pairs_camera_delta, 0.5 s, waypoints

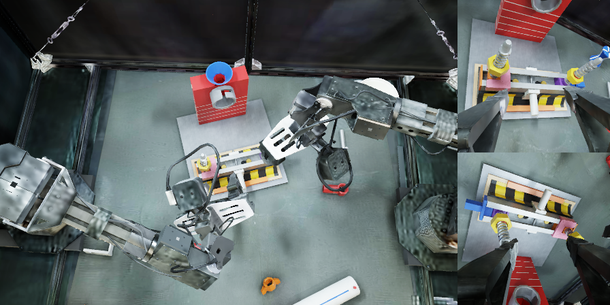R 95 1 780, -25 44 86, -75 48 -46, 47. L -19 62 790, 6 -63 78, 89 -32 -33, 54. Camera 943, 0 -36 -93

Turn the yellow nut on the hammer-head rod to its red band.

R: position x=-5 y=+40 z=-9 rotation rx=-9.5 ry=-3.0 rz=+21.5 grip=+6 | L: position x=-10 y=-31 z=+6 rotation rx=-15.8 ry=+3.1 rz=-17.5 grip=-1
